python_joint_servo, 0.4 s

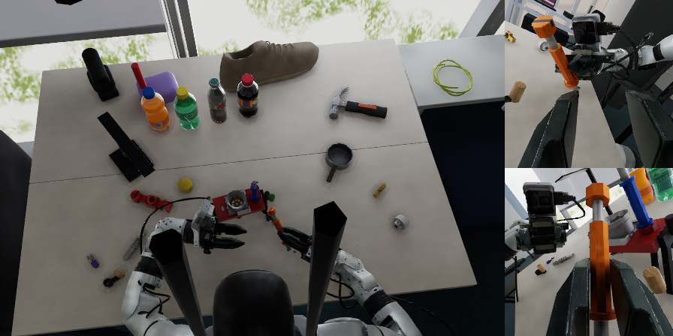R joints -1 -51 25 -13 73 -4 37, 257 -77 110, 54 84 8, 75 -43 -50, 14. L joints -39 41 -25 14 -54 29 -79, 246 25 136, -18 -98 6, -85 19 49, 35. Camera -27 12 1047, 44 -3 -90, -8 -100 -1
right.servo_j([-0.013, -0.898, 0.438, -0.226, 1.270, -0.064, 0.643])
right.gripper.move(0.014)
left.servo_j([-0.685, 0.721, -0.436, 0.240, -0.948, 0.511, -1.373])
left.gripper.move(0.035)

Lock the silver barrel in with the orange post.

right.servo_j([-0.018, -0.611, 0.570, -0.141, 1.150, -0.218, 0.808])
right.gripper.move(0.000)
left.servo_j([-0.701, 0.722, -0.458, 0.245, -0.967, 0.504, -1.372])
left.gripper.move(0.034)
